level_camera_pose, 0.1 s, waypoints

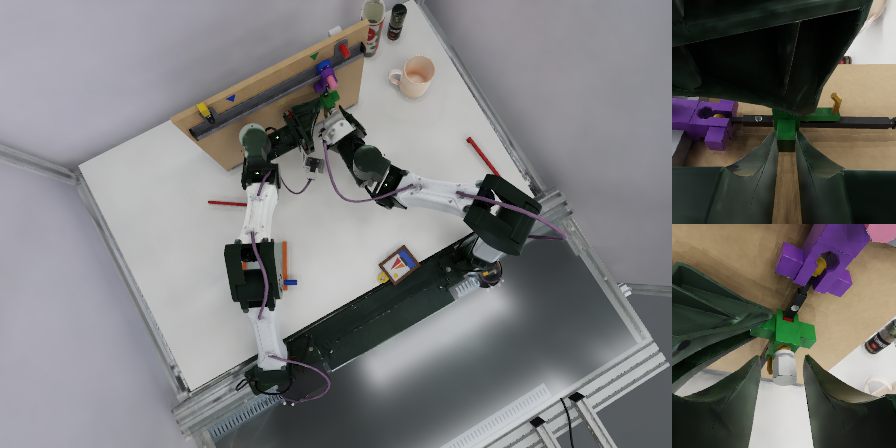R -1 779 360, -48 2 88, 82 -35 45, 35. L -39 781 380, 88 1 48, 0 100 -1, 14. Camera 958, 1 99 12, 100 -1 0
R500695340452502588582465545035 L490695345588501548500600499014

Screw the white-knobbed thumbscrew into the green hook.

R501695340452502588586481548034 L490695345588500548500600501000
